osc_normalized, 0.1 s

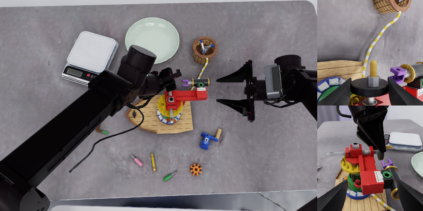R 386 -161 166, 8 97 -21, 100 -9 0, 58. L 418 -16 134, 34 -56 -75, 6 -79 61, 40. Camera 148 13 748, 32 0 -95, 0 -100 0

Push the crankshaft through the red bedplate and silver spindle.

[0.000, 0.000, 0.000, 0.000, 0.000, 0.000, -0.31, -0.010, 0.000, 0.001, 0.000, 0.000, 0.000, 1.00]
